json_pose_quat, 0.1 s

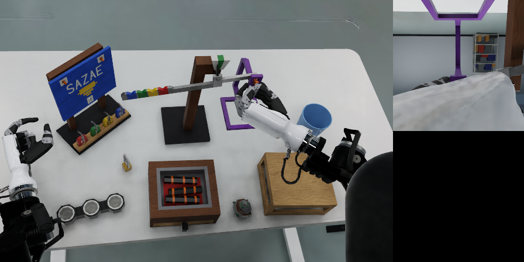R 510 -44 210, 95 8 -31, -9 100 0, 25, tips -45 122 184, -47 169 202, -49 123 148, -68 130 137, -88 137 128. L 484 424 86, 83 -50 26, 53 84 -8, 23, tips 36 114 189, 39 174 200, 43 125 148, 65 130 140, 85 134 133. Camera 21 201 850, 50 -15 -86, -7 -99 13
{"right": {"position": [0.510, -0.044, 0.210], "rotation": [0.587, -0.034, 0.808, 0.026], "gripper": 0.025, "thumb": [-0.045, 0.122, 0.184], "index": [-0.047, 0.169, 0.202], "middle": [-0.049, 0.123, 0.148], "ring": [-0.068, 0.130, 0.137], "little": [-0.088, 0.137, 0.128]}, "left": {"position": [0.484, 0.424, 0.086], "rotation": [0.756, 0.137, 0.591, -0.245], "gripper": 0.023, "thumb": [0.036, 0.114, 0.189], "index": [0.039, 0.174, 0.200], "middle": [0.043, 0.125, 0.148], "ring": [0.065, 0.130, 0.140], "little": [0.085, 0.134, 0.133]}}

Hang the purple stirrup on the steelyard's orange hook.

{"right": {"position": [0.510, -0.043, 0.204], "rotation": [0.581, -0.037, 0.813, 0.025], "gripper": 0.000, "index": [-0.047, 0.168, 0.202]}, "left": {"rotation": [0.756, 0.136, 0.591, -0.246], "gripper": 0.029}}
